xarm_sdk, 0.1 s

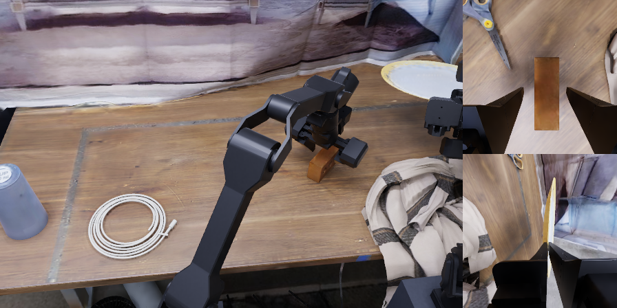R 320 -328 235, 87 -21 -44, 43 -10 90, 1. L 386 -105 51, 24 -23 -94, -71 -70 -1, 64. Camera -317 214 768, 71 -9 -70, -12 -99 0
right.set_servo_cartesian([319.7, -327.8, 234.8, 115.9, -0.1, 76.6])
right.set_gripper_position(10)
left.set_servo_cartesian([386.1, -105.4, 51.5, -179.5, -19.7, -45.5])
left.set_gripper_position(629)

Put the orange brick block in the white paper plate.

right.set_gripper_position(0)
left.set_servo_cartesian([386.3, -105.5, 40.4, -179.8, -19.8, -45.5])
left.set_gripper_position(631)
